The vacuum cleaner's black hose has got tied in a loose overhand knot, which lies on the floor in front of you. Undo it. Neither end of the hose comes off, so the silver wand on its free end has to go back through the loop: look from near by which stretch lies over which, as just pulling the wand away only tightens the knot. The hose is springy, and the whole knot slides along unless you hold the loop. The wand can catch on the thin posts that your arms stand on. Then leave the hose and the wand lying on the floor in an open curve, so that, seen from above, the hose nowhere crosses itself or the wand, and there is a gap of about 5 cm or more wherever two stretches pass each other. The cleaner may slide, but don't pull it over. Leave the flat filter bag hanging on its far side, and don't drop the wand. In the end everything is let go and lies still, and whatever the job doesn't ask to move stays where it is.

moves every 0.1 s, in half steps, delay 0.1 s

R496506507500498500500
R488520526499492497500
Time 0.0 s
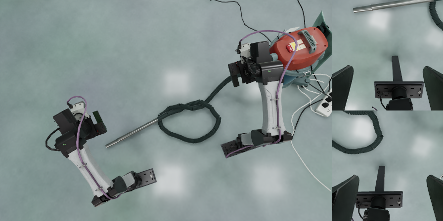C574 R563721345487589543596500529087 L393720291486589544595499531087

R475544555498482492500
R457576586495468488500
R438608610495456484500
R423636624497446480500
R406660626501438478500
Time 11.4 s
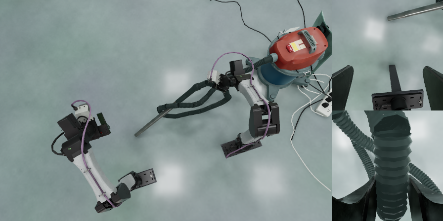C574 R540777359435572523520487597036 L396724293491584553597495524087

R526360539533504514490 L510492510521512500500
R527346542539504517490 L512490511523512499500
R520366534536502513490 L508486514522510501500
R522356530535502515490 L511490513524512502500
R521342528536504517490 L512490516527514501500
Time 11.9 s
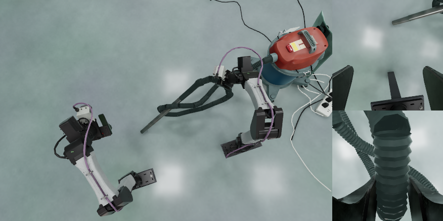C574 R544766361429566527526488596036 L398726294494580560598492520087

R519354528536504513490 L509488512522512501500
R518346526537504516490 L510486515524514502500
R514364521533504511490 L508484514522512501500
R513352518533506516490 L511490513524514502500
R512338516533506518490 L513488514527514501500
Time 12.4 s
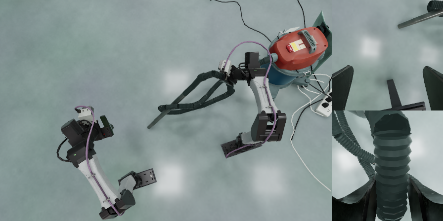C574 R545755363425559531529487595036 L399727295498575566598490514087

R511352513533506516490 L511486513524512502500
R509342512534506517490 L510484515526514503500
R508362507532506513490 L507482515523512504500
R507350504530506516490 L511488513524514502500
R506336501531508519490 L513488514527514501500
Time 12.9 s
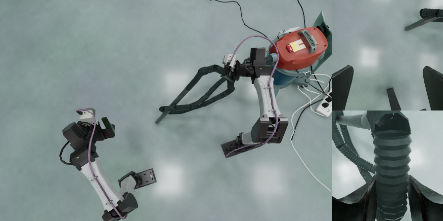C574 R545743364421551534533489594036 L401728296502570572599488509087

R508350502533506516490 L511486513524512502500
R508344498534506517490 L513484514526514503500
R507362495533506511490 L510480515523514504500
R506348494533506514490 L511484513526514503500
R505332491538508518490 L512484516529516502500
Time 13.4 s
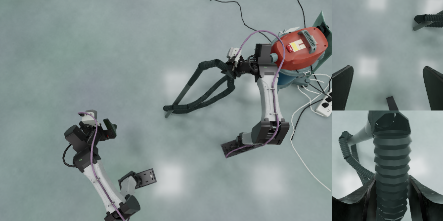C574 R544731364417543536537492593036 L403730297506564577599487503087

R507344492538506514490 L511484513524514502500
R508332490541506516490 L513482514526514503500
R506352497543504510490 L509480512523512504500
R507362495544504508490 L510482508520510504500
R494352494550504509490 L510480510523512504500
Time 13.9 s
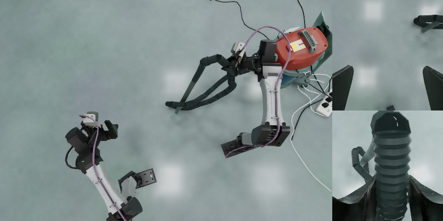C574 R543721364415536539540497591036 L404731299510558581599486498087

R481330497558506511490 L512484511528516504500
R484336496560504508490 L510486510524514502500
R489354494557504504490 L509480509520512504500
R487350495557506504490 L510478510523512504500
R490360497555506503490 L511480508520512504500
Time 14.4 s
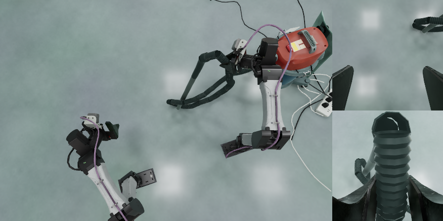C574 R540713364414529542543496590036 L405731300513552584599485493087

R470354497561508501490 L514486508523514504500
R454348497566512500490 L515484510528516504500
R467360498562514500490 L511484508523512504500
R469360503564518501490 L513480509525514505500
R490370510558522502490 L510476510525512505500
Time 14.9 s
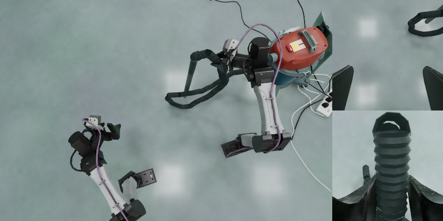C574 R529706363412524540539489591036 L407733301517546587598485488087

R471370511561524501490 L513482509526514503500
R455366507565524502490 L516484509529516502500
R445358509569524503490 L517482511530516503500
R467358510567524507490 L516480509526514503500
R473360517568528510490 L515476510529514502500
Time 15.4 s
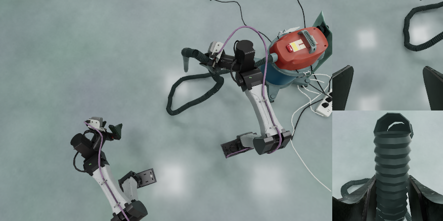C574 R515704362413524543539480590036 L408735302522538590597487481087

R465360522569530511490 L516476509529516502500
R449360522573530513490 L519482508530516500500
R468362526569528515490 L517478507527514501500
R473368540570532518490 L517476507527514501500
R471370548570536518490 L517476507529514502500
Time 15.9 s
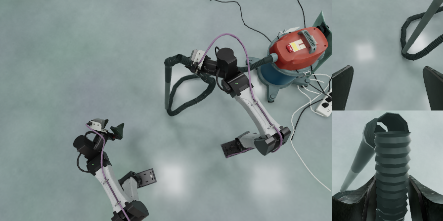C574 R500702359413521545537468587036 L410736304528528592596489474087

R460370549575538518490 L517480507529516502500
R474364543569534520490 L516480504526514503500
R509358542562534525490 L511474501521510503500
R537348541555534528490 L507472499517508502500
R544342536553530529490 L506476497512506502500
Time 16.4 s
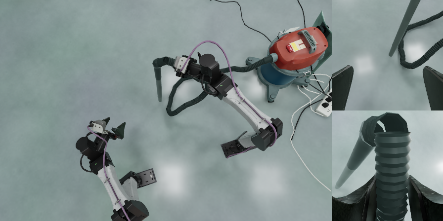C574 R487706362415519550538456582036 L412736305533519593594491468087

R541344529551526528490 L507480495511506501500
R541346525551524528490 L507484495508504502500
R538346523548522529490 L506488494506504501500
R535350519546520528490 L504492497
R532358513542516528490
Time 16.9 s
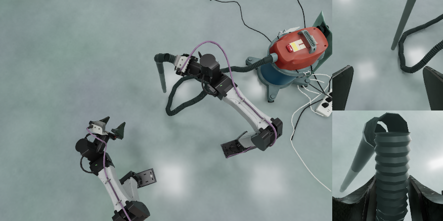C574 R488704365418516555542452577036 L412733305535515593594494466087

R499366511546516525490 L505506503505504498500
R465380510548514524490 L509510505510506499500
R433408509547512519490 L510510508513508498500
R431444510536510513490 L507498508513508501500
R432474524527512508490 L506492510515508501500
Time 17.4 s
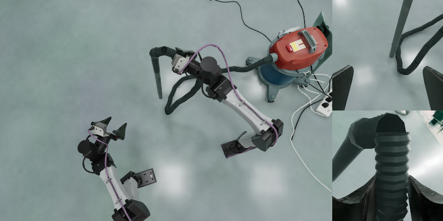C574 R485689365421498562551441563036 L414735305538511592593494463087

R440490531522512505490 L503496511512506502500
R443488528521510507490 L503502511509506500500
R448482520520508509490 L501502510507504499500
R452478513518506510490 L501502510505504498500
R458478511516504509490 L502504508
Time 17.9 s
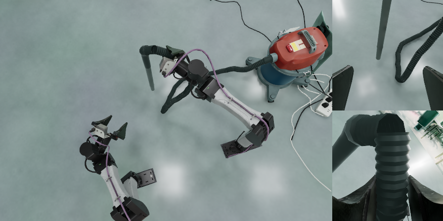C574 R476689368425493565552434554036 L415734306542504591591498459087

R460482510515504510490 L502506508503502499500
R463484509513502509490 L502508508
R461486508513502509490 L502510508501502498500
R459488507511500508490 L500508509
R462488507511500508490 L500508509500502496500
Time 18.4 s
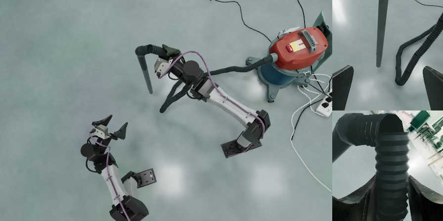C574 R473688369426490567553431549036 L415734306543501590590500457087

R469488506509500509490 L501508507
R475488504506500510490 L501510507
R476488503506498510490 L500506504
R476490503506498510490 L500504504
R474492502505498512490 L501504503
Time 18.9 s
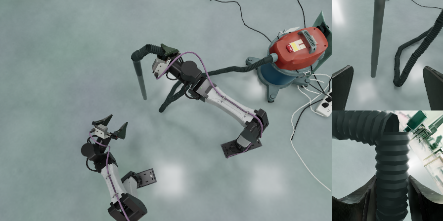C574 R471687370427489567553429546036 L415735306543500590590499457087

R478496502502498508490 L499502502
R487498502501498507490
R496498503
hold
hold
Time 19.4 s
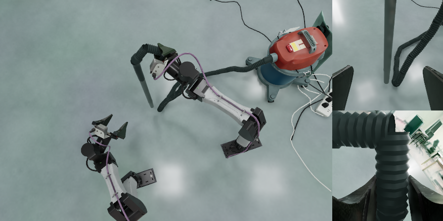C574 R468686370427484566556430545036 L415735307544500590590498456087

R499504502
R499506502
R500506500
R500506500
R500506500
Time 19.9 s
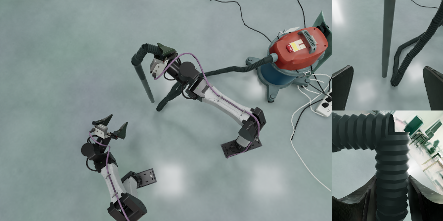C574 R468686370427483566556431545036 L415735307544500590590498456087

R498506499
R498506499
R498506499
R500506500
R500506500
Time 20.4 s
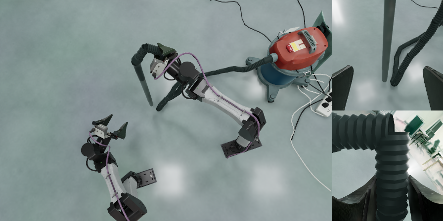C574 R468686370427483566557431545036 L415735307544500590590498456087

R500506500
R500506500
R500506500
R500506500
R498504499
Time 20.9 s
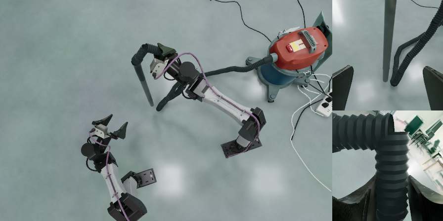C574 R468686370427483566557431545036 L415735307544500590590498456087

R498506499
R500504500
R500506500
R500504500
R498504499
R500506500
R500504500
R500504500 L510494528499506502500
R498504499 L517486557500514504500
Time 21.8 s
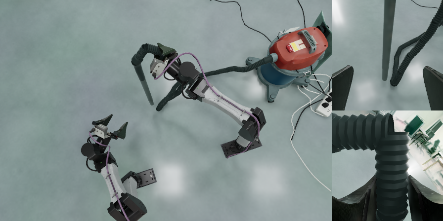C574 R468686370427483566557431545036 L416735307544500590590498456087

R498504499 L520472580501518507500
R498504499 L505462566506510510500
R500504500 L506456565509508512500
R500504500 L510462569508510511500
R500504500 L517464585505514512500
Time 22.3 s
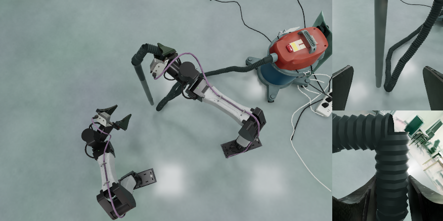C574 R468686370427483566557431545036 L421734319555503583583496445087

R500504500 L510470565506508510500
R500504500 L513472564504506509500
R500504500 L518474567504508509500
R500504500 L525472584504510509500
L516478566505506507500
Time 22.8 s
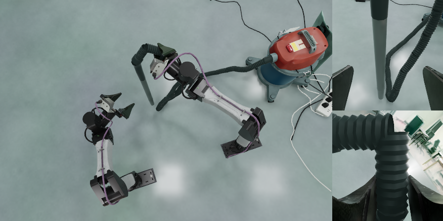C574 R468686370427483566557431545036 L427730333563504577577499437087

L517484564503502506500
L523484567503500506500
L530480583505502507500
L522482564504500505500
L522486564504496505500
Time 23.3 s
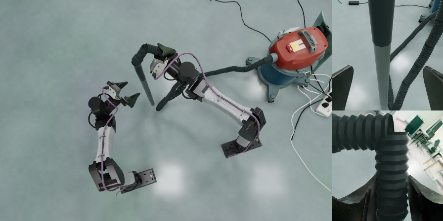C574 R468686370427484566556431546036 L434729346568506573573500432087

L525488562504494505500
L530486566505496503500
L519488549505496503500
L511488542504494502500
L508486539505492503500
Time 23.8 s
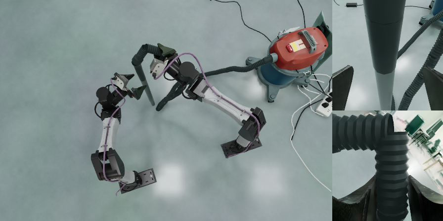C574 R468687370427484566556431546036 L441730355568507573573500431087

L515482540505494503500
L515486535505496503500
L510488531504496502500
L505488528504496502500
L504488525504496502500
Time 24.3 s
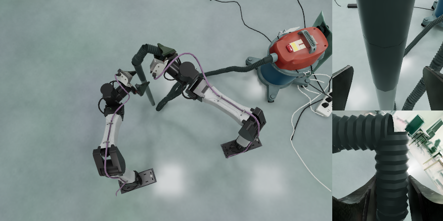C574 R468687370427484566556431546036 L445731360568507573573501432087

L506486526504496500500
L506486526504496500500
L503486524504496500500
L498484520506496501460
L496482516506496501460
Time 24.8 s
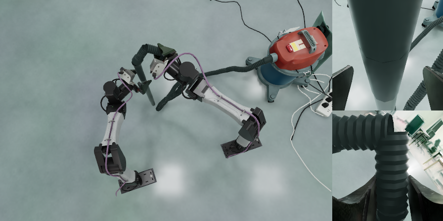C574 R468687370427484566556431546036 L447731362568507573574501432079

L495480513506496501460
L495480513506498501460
L492480514506496501460
L494480511506498501465
L496482507506500501466
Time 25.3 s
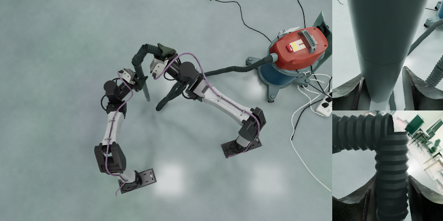C574 R468687370427484566556431546036 L447732364566508575575500434035

L498482504506500501466
L498482504506500501490
L499484502506500501490
L499486502506502501490
L500488500
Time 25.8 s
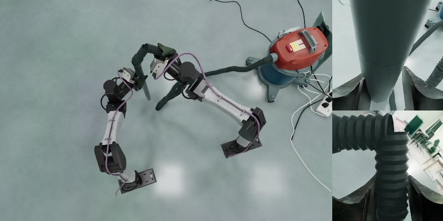C574 R468686370427483566557431545036 L447731364566508575575501434035

L500488500
L503490499
R500504500 L501490498
L501490498
R500504500 L503490499
L503490499
L503490499
L503490499
R498504499 L503492499
L503492499
L503492499
L503492499
R499504502 L500492500
R499504502 L499492502
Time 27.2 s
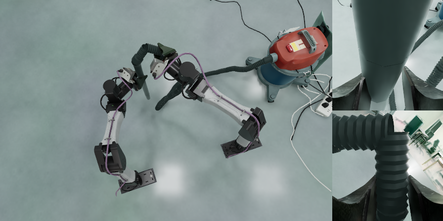C574 R468686370427483566557431545036 L447731364566507575575501434035

L499492502
L502494501
R500504500 L500494500
L502496501
R499504502
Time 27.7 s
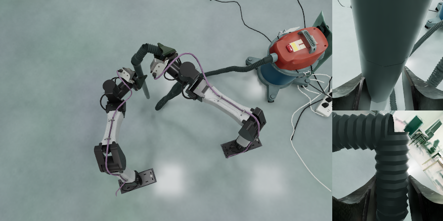C574 R468686370427483566557431545036 L446730364566507575575501434035

R499504502
R499504502
R497504501
R498504499
R498504499499500497540
R499504502499500497540
R499504502499500497539
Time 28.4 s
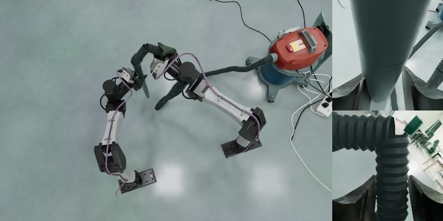C574 R468686370427483566557431545056 L447729364567506574574503433035

R499504502498500499507 L498506499
R500496500 L498510499494496499490
R500494500 L498510499492496498490
R500494500 L498510499492496498490
R498496499 L498510499494496499490
R513500480 L468510501491490500490
R531504460 L438510500488484500490
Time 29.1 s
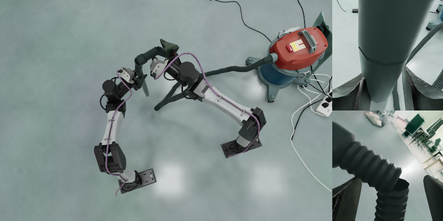C574 R468687370427485566556431546079 L447728365567505574574505433035

R547510444 L411510499488480500490
R540502447 L416506500490482501490
R546498454504502505500 L402500499492478502490
R551514464 L401494498493478505490
R560536465 L394490497493476505490
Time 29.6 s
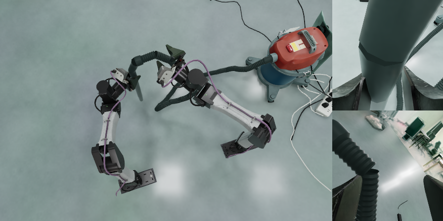C574 R475685361426483565556431546079 L436732365561510579579501439035

R547530476 L414488494494480503490
R555524487 L411492492494480503490
R564526496 L407496490491480504490
R573536499 L399494488491478504490
R558528502 L414496490492480502490
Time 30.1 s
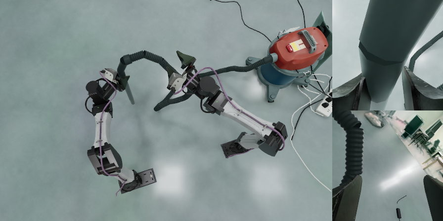C574 R487688356427483566557431545079 L421732365551514585585501448035

R554526498 L411502488491478504490
R555532496 L409508487487478502490
R568542496496496498500 L399508485486476501490
R550534496496496498500 L411510488487478502490
R548534492496494500500 L406518488486478501490
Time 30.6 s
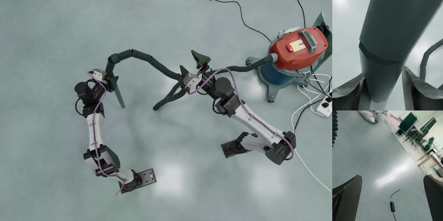C574 R501689356429481568558430542079 L405730364541518589591502458035

R549540495494492499500 L405528487484476500490
R563550498491494495500 L397534484482474499490
R546544495492494498500 L412538486482478499490
R517542493490492497500 L408540484482476499490
R496548495489490496500 L406540485479476500490
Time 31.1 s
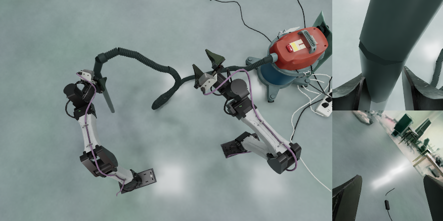C574 R513688356430478567560430540079 L390730363528523593595504470035

R492550502487494495500 L398540483479474500490
R494550506487496495500 L414538482482478499490
R496550507487498495500 L411546476482476499490
R496550507487498495500 L408550472480474498490
R499542506489500494500 L400552470478470499490
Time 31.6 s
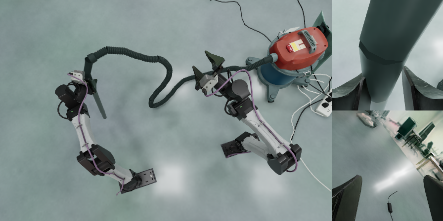C574 R512690355427479565558431543079 L376733361516529594598505482035

R498526504493500496500 L416546474480476498490
R499514502 L414548469481474501490
R499506502 L412550465481472501490
R499504502 L402552462479470500490
L414542466484474500490
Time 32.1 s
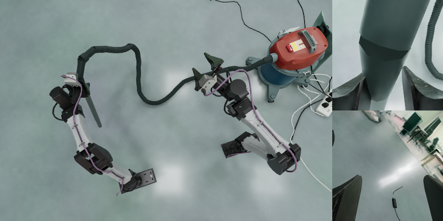C574 R512694355427483566557431545079 L362739358501538592600505496035

L413540464485474503490
L414536462485474506490
L409536462485474507490
L423528469487478507490
L420536463485478506490
